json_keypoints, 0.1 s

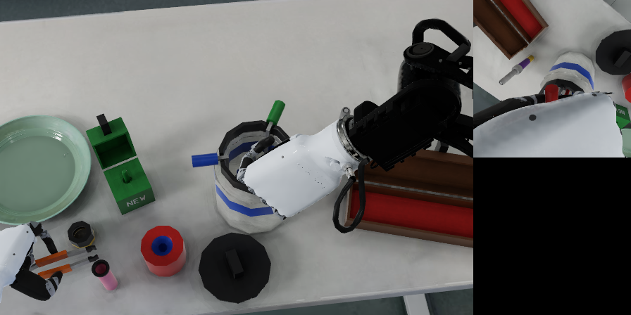R 416 -38 203, 39 -13 -91, -51 79 -33, 13, tips -26 120 184, -32 160 205, -38 125 157, -59 130 148, -79 136 140. L 371 302 57, 11 -52 -85, 98 21 0, 27, tips 10 114 196, 12 176 203, 23 127 151, 45 133 145, 66 138 140. Camera 82 64 888, 47 -4 -88, -8 -100 0
{"right": {"points": [369.3, -22.0, 312.2, 424.2, -50.7, 208.2, 407.4, -24.5, 197.3], "thumb": [-26.0, 120.3, 183.8], "index": [-32.4, 160.3, 204.7], "middle": [-38.3, 124.9, 157.1], "ring": [-58.6, 130.4, 148.4], "little": [-79.0, 136.5, 140.3]}, "left": {"points": [357.3, 363.9, 159.1, 393.7, 306.4, 57.5, 347.9, 296.7, 57.4], "thumb": [9.5, 114.3, 196.3], "index": [11.8, 176.1, 202.9], "middle": [22.9, 127.1, 150.6], "ring": [44.5, 132.9, 145.4], "little": [65.9, 137.7, 140.3]}}

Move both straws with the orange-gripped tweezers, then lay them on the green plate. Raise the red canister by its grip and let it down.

{"right": {"points": [369.6, -21.9, 320.9, 421.8, -44.7, 214.8, 411.6, -28.8, 208.2]}, "left": {"points": [358.0, 364.0, 161.2, 393.5, 306.2, 59.7, 350.3, 297.0, 59.5], "thumb": [9.5, 114.2, 196.3]}}
